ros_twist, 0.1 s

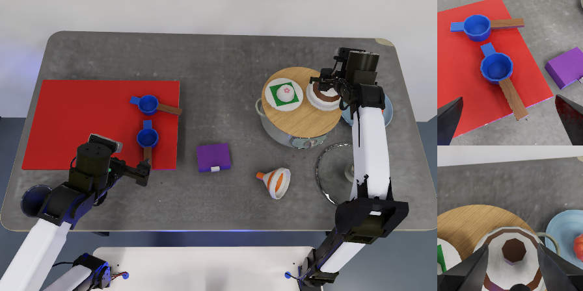R 510 -358 260, 69 -11 -71, -14 -99 1, 45. L 282 196 241, 66 -25 -71, -35 -94 0, 87. Camera -1 -3 993, 38 -3 -92, -1 -100 3

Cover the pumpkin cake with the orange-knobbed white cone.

right_twist: {linear: {x: -0.100, y: 0.024, z: 0.112}, angular: {x: -0.02, y: 0.06, z: 0.06}}
right_gripper: {position: 0.046}
left_twist: {linear: {x: 0.000, y: 0.000, z: 0.000}, angular: {x: 0.00, y: 0.00, z: 0.00}}
left_gripper: {position: 0.088}
